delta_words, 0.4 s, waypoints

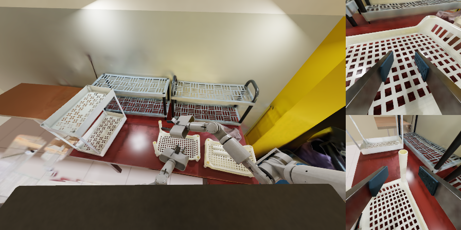R -44 636 469, -76 50 41, 48 0 88, 60. L 62 777 379, 36 53 77, 91 0 -42, 42. Base. Camera 808, 0 75 66, 100 0 0

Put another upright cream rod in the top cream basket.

R left 25 down 17 away 14 tipaway 0 close 16 L left 3 down 3 near 1 tipnear 1 ccw 1 close 1 B500500500
